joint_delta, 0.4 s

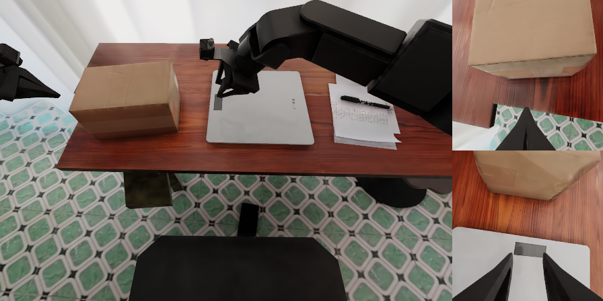R joints -66 20 73 -80 -50 41 48, 590 44 91, 14 59 -80, 96 11 25, 33. L joints 66 -68 -67 69 8 -71 19, 558 430 102, 27 -56 -78, -96 -10 -26, 0. Torso joints 240. Base. Camera 220 22 432, 50 2 -87, 1 -100 -1

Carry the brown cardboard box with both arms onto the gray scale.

R511456484519514493515501 L500500498497494506507500
